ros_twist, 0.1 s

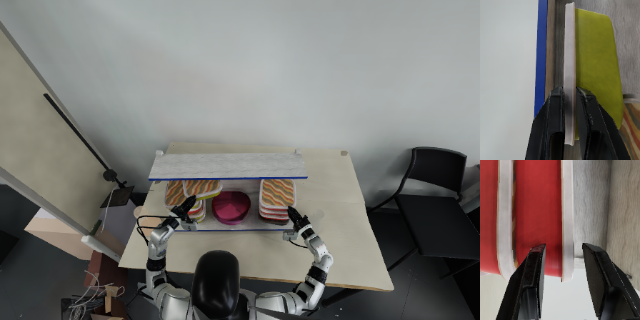R 351 -248 205, 87 50 2, -5 5 100, 29. L 348 138 293, 84 -54 1, 2 1 -100, 9. Camera -78 -62 1016, 65 3 -76, 2 -100 -1

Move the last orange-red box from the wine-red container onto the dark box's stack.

right_twist: {linear: {x: 0.000, y: 0.000, z: 0.000}, angular: {x: 0.00, y: 0.00, z: 0.00}}
right_gripper: {position: 0.029}
left_twist: {linear: {x: 0.012, y: -0.127, z: 0.001}, angular: {x: 0.01, y: -0.03, z: -0.37}}
left_gripper: {position: 0.000}
